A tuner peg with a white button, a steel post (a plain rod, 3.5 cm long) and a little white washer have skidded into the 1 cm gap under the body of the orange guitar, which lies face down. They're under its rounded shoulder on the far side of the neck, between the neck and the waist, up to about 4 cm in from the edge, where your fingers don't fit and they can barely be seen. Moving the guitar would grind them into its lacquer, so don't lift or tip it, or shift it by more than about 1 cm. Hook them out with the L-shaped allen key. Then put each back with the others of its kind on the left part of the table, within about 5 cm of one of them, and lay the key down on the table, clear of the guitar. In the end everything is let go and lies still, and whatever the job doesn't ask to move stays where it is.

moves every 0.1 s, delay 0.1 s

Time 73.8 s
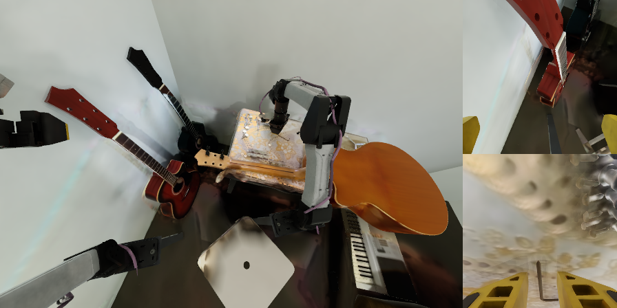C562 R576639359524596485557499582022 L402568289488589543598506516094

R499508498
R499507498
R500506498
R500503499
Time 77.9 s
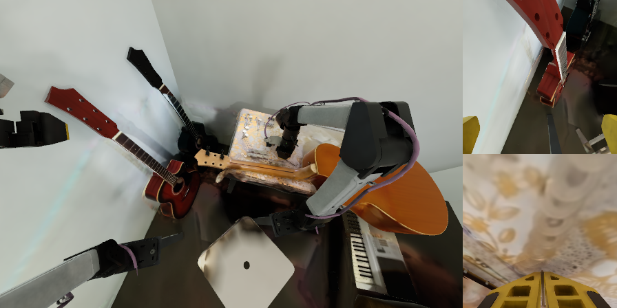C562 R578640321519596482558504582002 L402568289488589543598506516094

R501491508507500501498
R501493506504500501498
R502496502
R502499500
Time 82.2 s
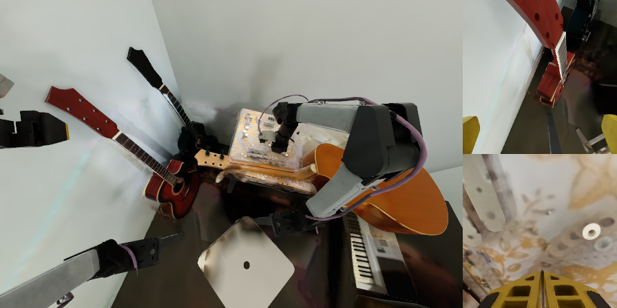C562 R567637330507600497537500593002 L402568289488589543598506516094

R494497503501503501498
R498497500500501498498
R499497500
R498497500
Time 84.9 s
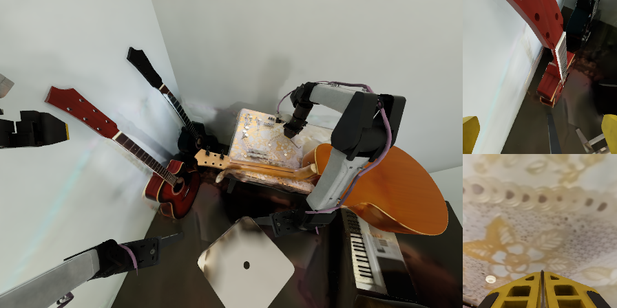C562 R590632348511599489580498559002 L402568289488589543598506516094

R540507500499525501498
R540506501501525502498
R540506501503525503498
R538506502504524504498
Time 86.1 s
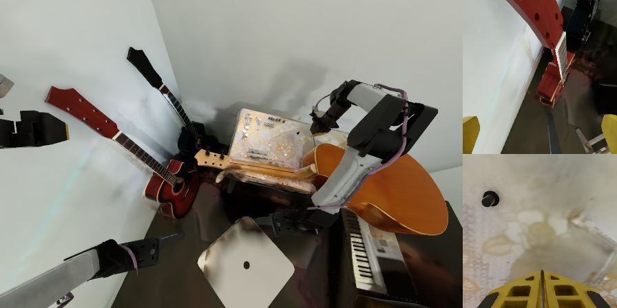C562 R621628350504600497600496503002 L402568289488589543598506516094

R512514506502507503498
R508517506502505503498
R507520505501503503498
R507521505501503503498
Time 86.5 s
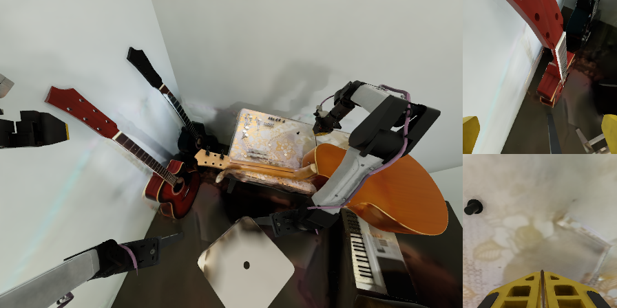C562 R624629351503600499600497499002 L402568289488589543598506516094

R507520504501502503498
R506518503501502502498
R504515503
R503514502
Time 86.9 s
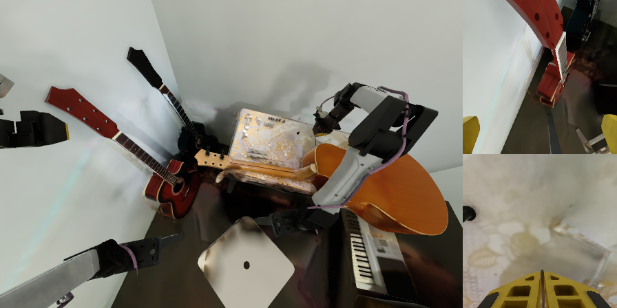C562 R625630352503600500600497498002 L402568289488589543598506516094

R503514501500501503498
R503514500499501503498
R502514499
R501510499
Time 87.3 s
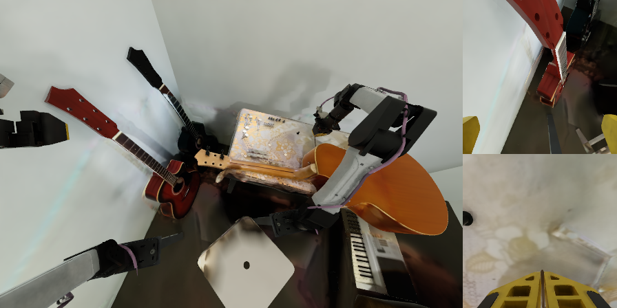C562 R625633352502600499600498497002 L402568289488589543598506516094

R500504500
hold
hold
hold
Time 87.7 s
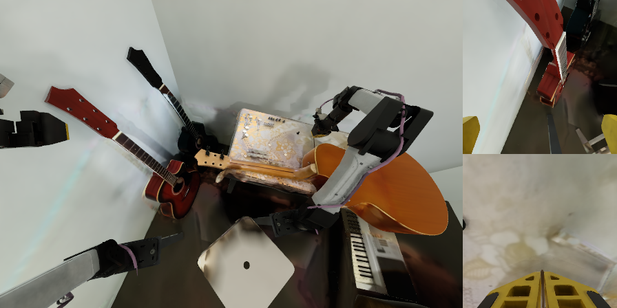C562 R626634352501600500600499496002 L402568289488589543598506516094

hold
R500502495498504500498
R500504492497508500498
R500507486495513500498
R501507482493516500498
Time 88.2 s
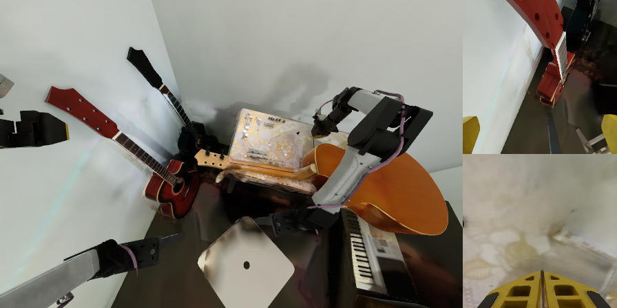C562 R625636350500600497600500492002 L402568289488589543598506516094

R502506479492517500498
R503504477491517500498
R502504473490516501498
R501505471489515502498
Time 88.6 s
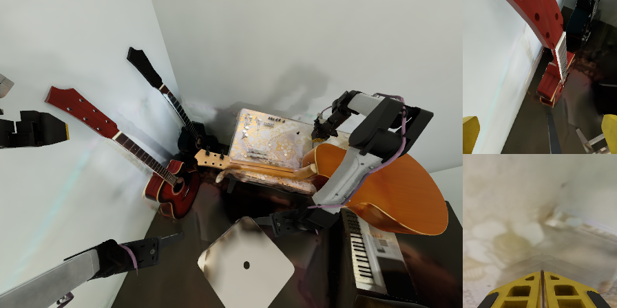C562 R626638345497600492597501477002 L402568289488589543598506516094

R500504471489514502498
R500503472489513502498
R500503476491510501498
R500502479492508501498
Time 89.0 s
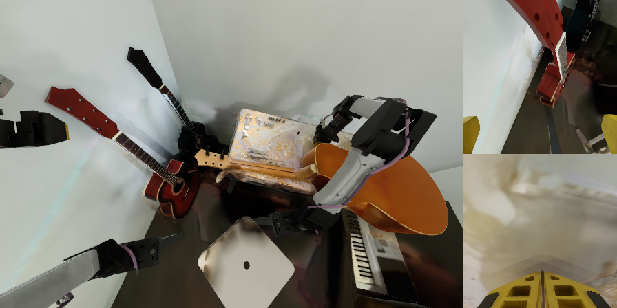C562 R627640338493599484594501465002 L402568289488589543598506516094

R498501486494507501498
R496500492496506500498
R490500496496505500498
R484500498496505500498
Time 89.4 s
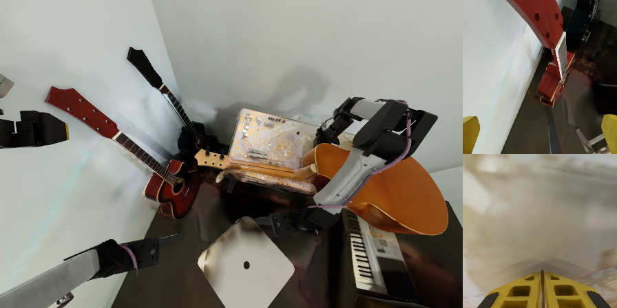C562 R627640336492598482591500459002 L402568289488589543598506516094

R479500500496504501498
R474500503496502501498
R471500505497500501498
R471500505497500501498
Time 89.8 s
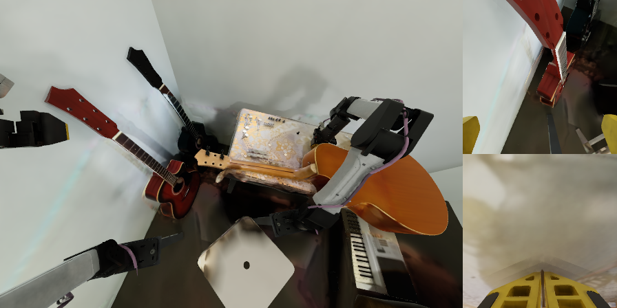C562 R621641337491598480590499457002 L402568289488589543598506516094

R472500504
R473499505
R473499506
R473499506499500500498
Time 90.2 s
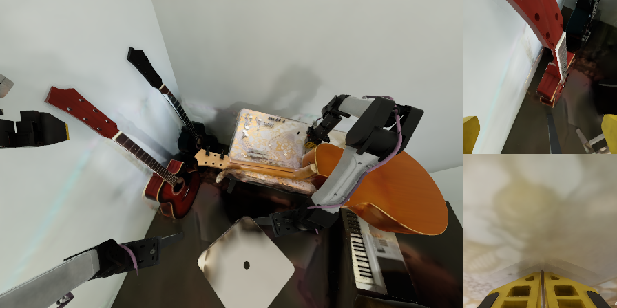C562 R614641338491597478591499458002 L402568289488589543598506516094

R473498506
R473498506
R475498506
R477498506
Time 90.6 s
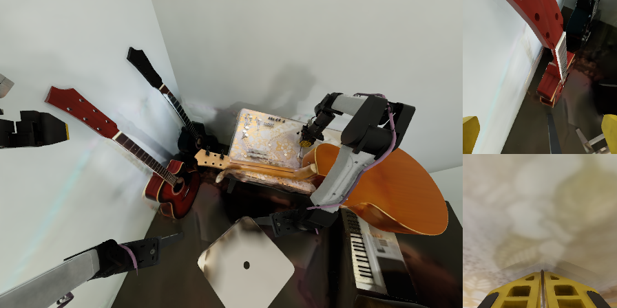C562 R608641340492597478591498458002 L402568289488589543598506516094

R489496508501500500498
R500494509502500499498
R507492511503500498498
R506492510503499498498
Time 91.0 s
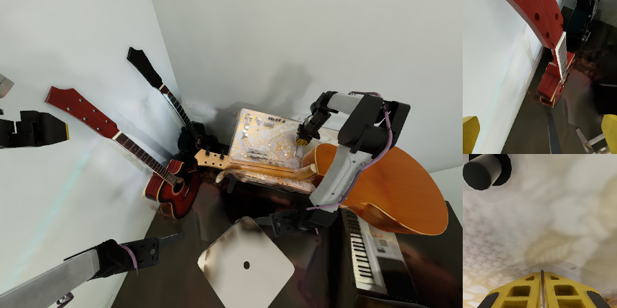C562 R605640343491598480591499459002 L402568289488589543598506516094

R507493508
R508495506501499498498
R509494507502499498498
R509493505
